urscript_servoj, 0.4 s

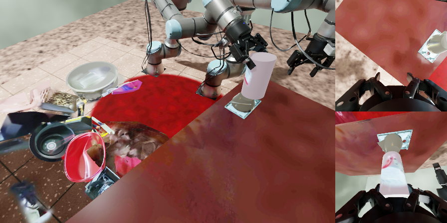R joints 139 -74 80 -157 -73 -7, 352 478 500, 33 83 -45, -92 38 2, 85. L joints 140 -102 90 -78 -89 -153, 151 641 391, -1 0 -100, 39 -92 -1, 87. Camera 957 468 822, -56 -35 -75, -53 85 0
servoj([2.4265, -1.2933, 1.3931, -2.7486, -1.2770, -0.1300]) # right
rq_move(9) # right
servoj([2.4409, -1.7763, 1.5788, -1.3692, -1.5613, -2.6676]) # left
rq_move(2) # left

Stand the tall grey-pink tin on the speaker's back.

servoj([2.4311, -1.2678, 1.4067, -2.8267, -1.2696, -0.1447]) # right
rq_move(127) # right
rq_move(0) # left
